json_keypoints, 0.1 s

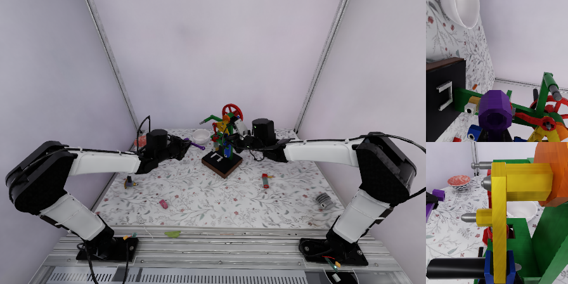R 381 -51 228, 64 70 -31, 74 -67 0, 18. L 385 136 202, 79 -54 -29, 26 -13 96, 10. Camera -176 4 666, 77 2 -64, 1 -100 -2
{"right": {"points": [304.0, -135.8, 266.0, 366.4, -38.6, 228.2, 394.7, -64.2, 228.2]}, "left": {"points": [289.7, 201.0, 236.6, 388.4, 134.3, 215.9, 380.6, 138.1, 187.5]}}

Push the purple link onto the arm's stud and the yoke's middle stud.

{"right": {"points": [303.8, -135.8, 266.0, 367.3, -39.6, 228.3, 393.4, -63.3, 228.3]}, "left": {"points": [308.3, 180.4, 260.0, 401.0, 103.6, 261.0, 400.1, 104.8, 241.0]}}
